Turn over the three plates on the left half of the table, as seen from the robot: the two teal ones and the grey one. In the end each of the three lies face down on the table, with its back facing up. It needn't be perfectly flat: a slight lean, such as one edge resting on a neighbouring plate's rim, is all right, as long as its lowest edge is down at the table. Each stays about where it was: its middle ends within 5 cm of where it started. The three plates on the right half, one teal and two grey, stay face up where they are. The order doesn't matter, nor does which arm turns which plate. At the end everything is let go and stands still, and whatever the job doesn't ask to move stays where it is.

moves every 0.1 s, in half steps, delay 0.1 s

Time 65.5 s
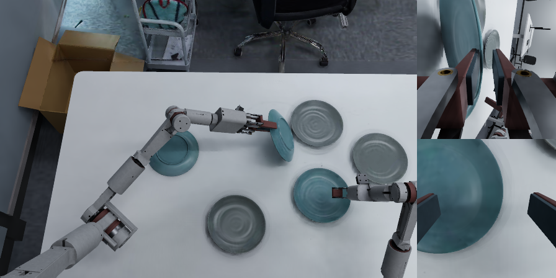C566 R605786329500597526600501496079e619773252 L547763376590542508542409504014e421753304

L479520499502500501506
L482522498500500500505e472504499
L484524499500500500507e474502500
L481524500499500502505
L485524497500500500506
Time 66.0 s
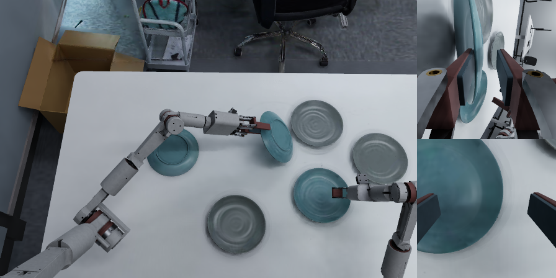C566 R605786329500597526600501496079e619773252 L542768377590542508542409504023e416754303

L485524497
L485526497500500500507
L486524500499498502505
L487526499498498503506
L488526497498500506500
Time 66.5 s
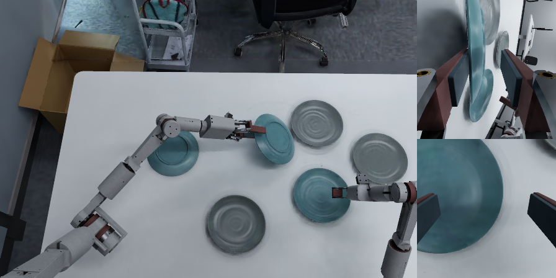C566 R605786329500597526600501496079e619773252 L539774376590542508542409504031e413756301

L489526498500500507506
L490526501500500507505
L493526500499500509506
L493528500499500509500
L494526498498500506500
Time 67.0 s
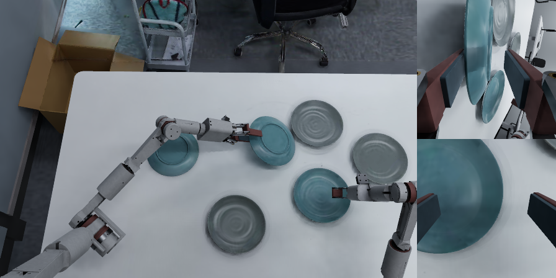C566 R605786329500597526600501496079e619773252 L537781376587548508548412505038e412756301

L494526498498500506500
L494528498499500509500
L493528500499500509500
L494526498500500507500
L496526500498500506500
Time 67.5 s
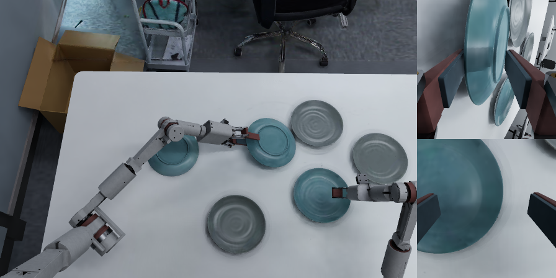C566 R605786329500597526600501496079e619773252 L535788376584554508554416505039e412756302

L491524499
L485520497501500503500
L478514498
L475510498
L473506497
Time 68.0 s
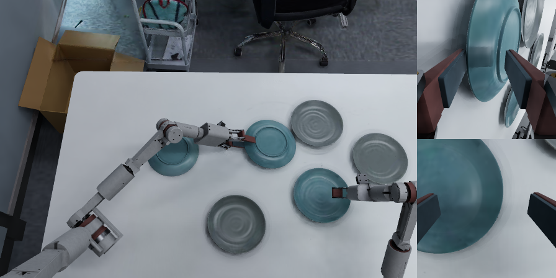C566 R605786329500597526600501496079e619773252 L531793375582557508557418505039e410756301

L473504497
L484502499
L487494499
L482484498
L484478499
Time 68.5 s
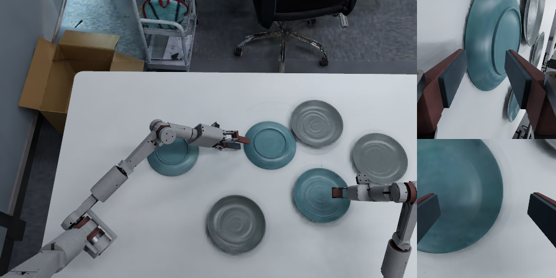C566 R605786329500597526600501496079e619773252 L527792375582557508557418505039e407757300

L488478500
L496476500
L499474502
L502472501
L502472501
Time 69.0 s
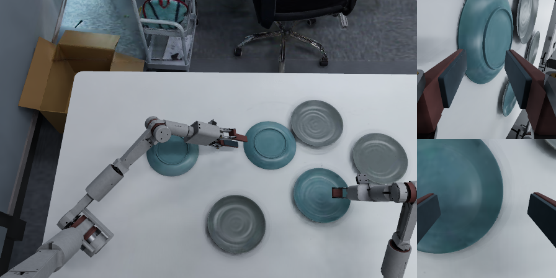C566 R605786329500597526600501496079e619773252 L525786374582557507557418505039e404756301

L500484500
L500496500
hold
hold
L491502487499504502500e491500499
L474506452501512506500e469504492
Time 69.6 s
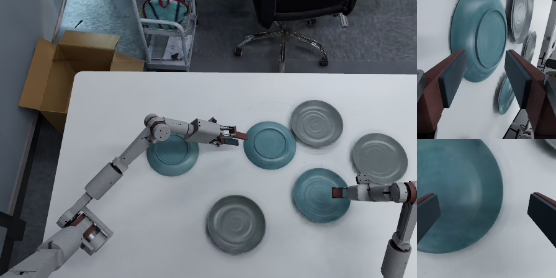C566 R605786329500597526600501496079e619773252 L524783374582557507557418505039e403756301

L448512407503522509500e440510478
L427516365503532514500e420510470
L412518338502538516500e408506465
L406516328502542516500e406500461
L406514335500540514500e414496464
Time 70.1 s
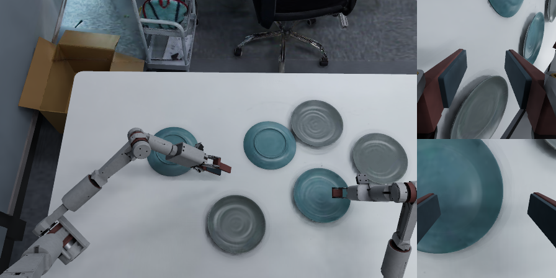C566 R605786329500597526600501496079e619773252 L508786343575565488564424487039e387757296

L421508364500532512500e431494467
L450504415500520507500e456496479
L481502466501508503500e482498491
L494502494
hold
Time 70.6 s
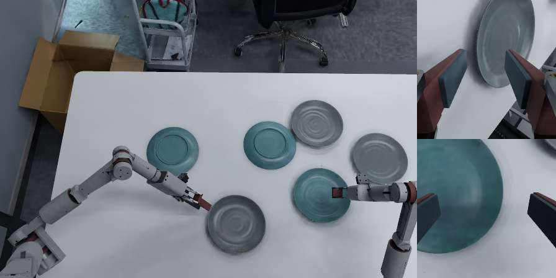C566 R605786329500597526600501496079e619773252 L494787319566571474566429474039e374756290

hold
hold
L508510495500500500484
L514518493500500500484
L516522489500500500489
L516522489
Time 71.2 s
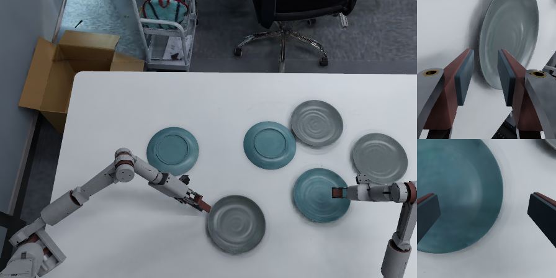C566 R605786329500597526600501496079e619773252 L495790318565571474566430474024e374757289

L514522490
L509516494
L512516493
L514520493
L510512495
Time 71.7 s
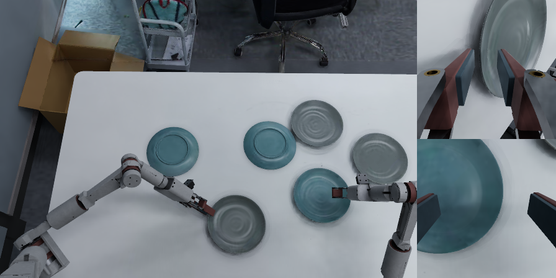C566 R605786329500597526600501496079e619773252 L498795316565571474566430474024e377759287

L509508497498500499494
L512510496500500500494
L508506495500500500477
L504500498500500500481
L500500500500500500491
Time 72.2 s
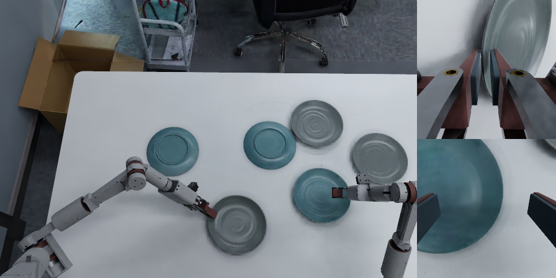C566 R605786329500597526600501496079e619773252 L501797315566571474566429474007e379760287

L500500500500500500495
L500502500500500500495
L500500500500500500495
L500488500499500497495
L503476499499500494495
L506472499504506491495
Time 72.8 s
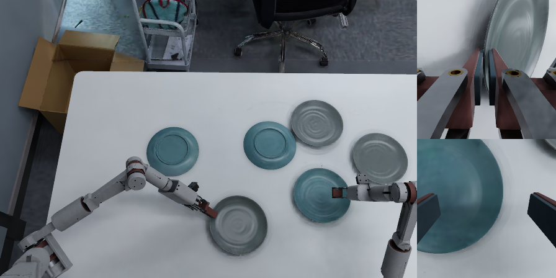C566 R605786329500597526600501496079e619773252 L501795315567570473565428474005e379760287

L506472499509512489496
L506472499516518486497
L506472499522522484497
L506472499524524485497
L507472497524524485497
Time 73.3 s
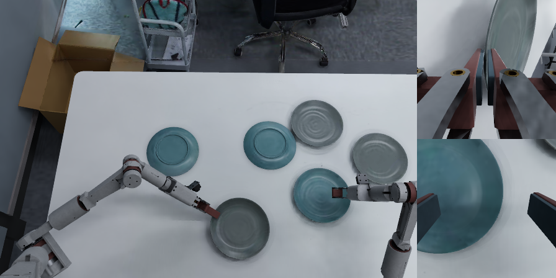C566 R605786329500597526600501496079e619773252 L503788313570565471550426455003e378759287

L508472498524524482497
L509472497524524482497
L508474498525522483497
L509472497525522483497
L509472497525522483497e491490511
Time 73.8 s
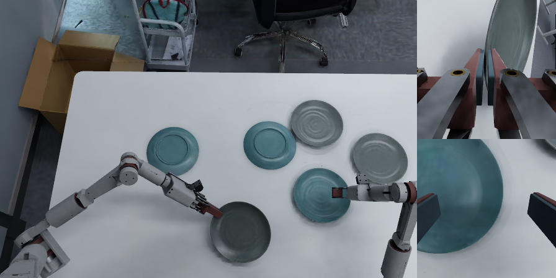C566 R605786329500597526600501496079e619773252 L505781312574560470524434429003e377758289

L509472497525522483497e492488512
L509474497525520483497
L511474498525520483497
L510474495525520483497
L512474496526520481497
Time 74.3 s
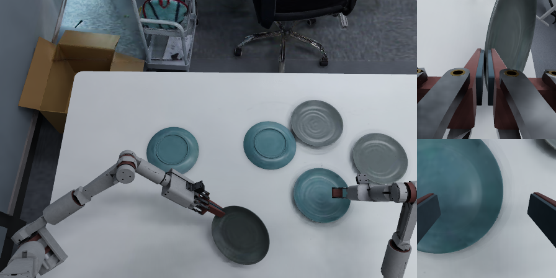C566 R605786329500597526600501496079e619773252 L507775311577556469498452412003e376756291

L513474494526520481497
L515476495528520482497
L515476495528518482497
L515476495526518481497e499494509
L516476494526518481497e501494510
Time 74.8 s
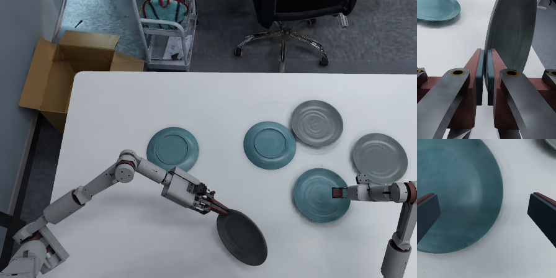C566 R605786329500597526600501496079e619773252 L511768310580550468474480405003e377756291

L516476494528518482497
L517476492528518482497
L517478492528516482497
L519478493528516482497
L519478493526516481497
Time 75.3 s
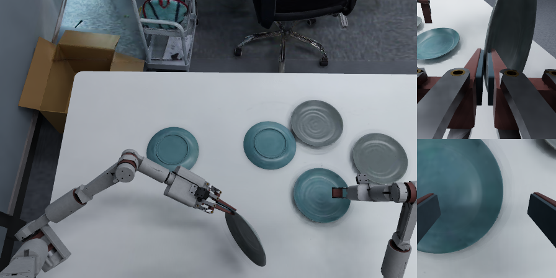C566 R605786329500597526600501496079e619773252 L515762309583545467458512410003e378756293

L510486495543524478497
L504496498557530475497
L501500498571534472497
L500500500580540468497
L500500500583542468497
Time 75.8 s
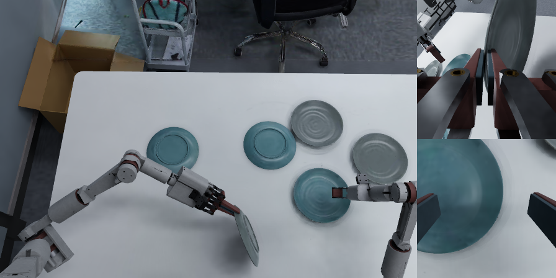C566 R605786329500597526600501496079e619773252 L517760308584543466446565446003e380757293

L502500501584542466497
L500498500571536472497
L500498500555528478497
L501500498528514490497
hold
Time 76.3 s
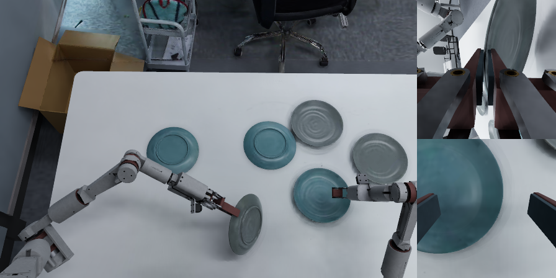C566 R605786329500597526600501496079e619773252 L517760308584543466460590515003e380757293

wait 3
L500510500
L500522500
L500522500
L500514500
L503504499500500500514
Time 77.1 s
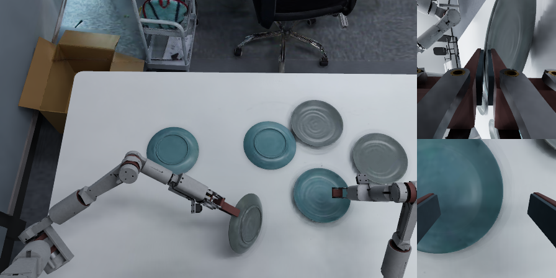C566 R605786329500597526600501496079e619773252 L517763308584543466460590516003e380757292

L506500499500500500513
L496508502500500500514
L485516505500500500506
L481520507500500500506
L481522507
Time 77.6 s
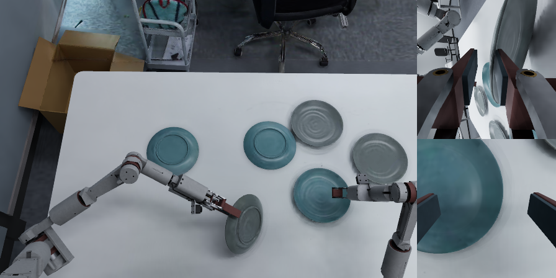C566 R605786329500597526600501496079e619773252 L517764308584542466461591516018e379758291

L484522506500500500507
L484524506500500500505e479494496
L484524506500500500507e479492496
L483524508
L485524505500498500506
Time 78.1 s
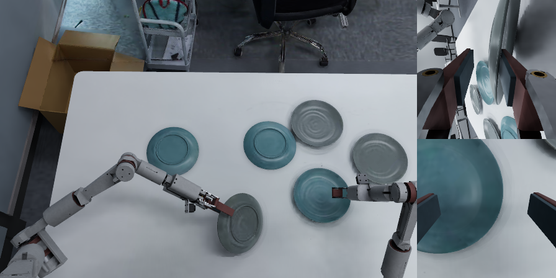C566 R605786329500597526600501496079e619773252 L512770310584542466461591517026e375757289

L487524506
L487526506501500503506
L488526504501500506505
L488526504501500506507
L491526503503500507505
